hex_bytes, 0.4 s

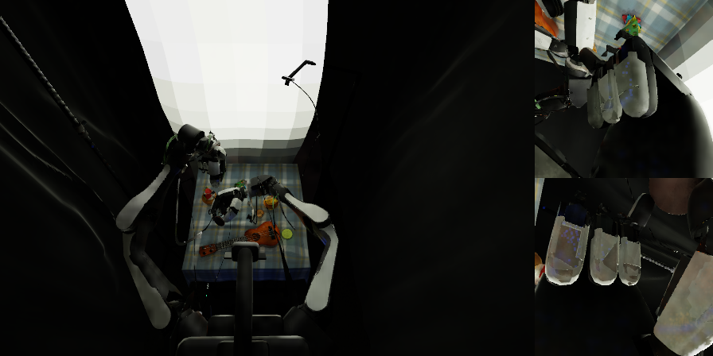R -157 969 460, -48 -42 -77, 83 -49 -24, 37, tips 41 105 71, 45 47 83, 26 79 3, 39 82 -12, 57 74 -22. L -164 860 555, 38 68 -63, 6 66 75, 54, tips 21 -112 82, 23 -37 89, 19 -76 14, 35 -76 4, 52 -75 -7. Camera 1122, 2 83 55, 100 -2 0

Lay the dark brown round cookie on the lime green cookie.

7708A17CE7E649E90BC478008008008008008008008008008008008008008008007308268EE8D97927E45BC800800800800800800800800800800800800800800800
